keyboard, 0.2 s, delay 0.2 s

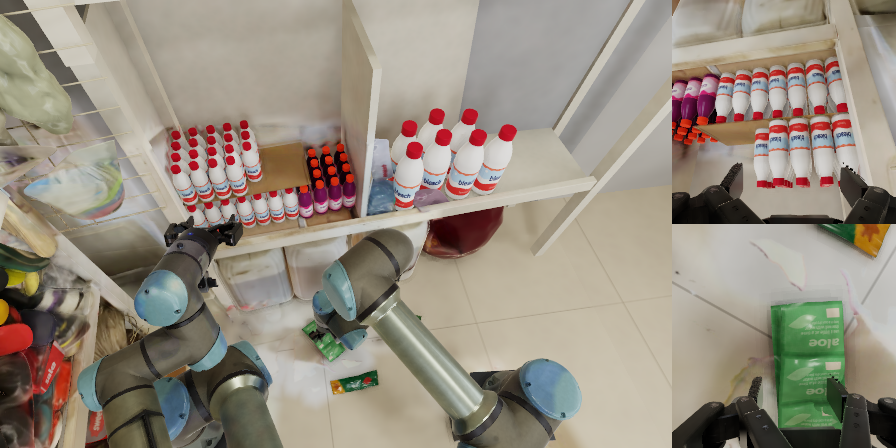R -35 1433 452, 0 100 0, -78 0 -62, 62. L -277 733 490, -3 52 85, -100 -1 -2, 87. Camera 1477, 0 84 55, 100 0 0

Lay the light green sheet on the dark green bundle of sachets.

R> a3 s3 q1 z25
